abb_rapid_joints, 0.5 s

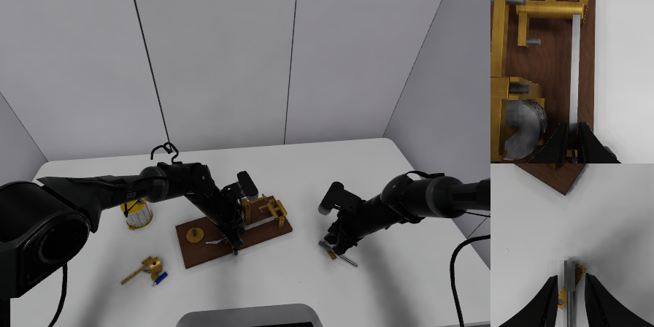R joints 0 98 -41 40 27 -83, 311 -230 64, 28 31 -91, 76 -65 1, 19. L joints -37 122 -83 -23 39 53, 350 -17 59, 9 -40 -91, -96 -29 3, 7. Camera -36 -13 635, 73 -4 -69, -7 -100 -1
T_ROB_R: MoveAbsJ [0.3,98.3,-41.0,40.4,26.7,-83.1], vmax, fine, tool0;
T_ROB_R: g_MoveTo 19.0;
T_ROB_L: MoveAbsJ [-36.8,121.9,-82.7,-23.2,38.7,53.2], vmax, fine, tool0;
T_ROB_L: g_MoveTo 6.8;

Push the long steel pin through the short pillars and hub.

T_ROB_R: g_MoveTo 19.5;
T_ROB_L: MoveAbsJ [-38.8,122.0,-87.7,-16.3,43.5,45.7], vmax, fine, tool0;
T_ROB_L: g_MoveTo 0.0;
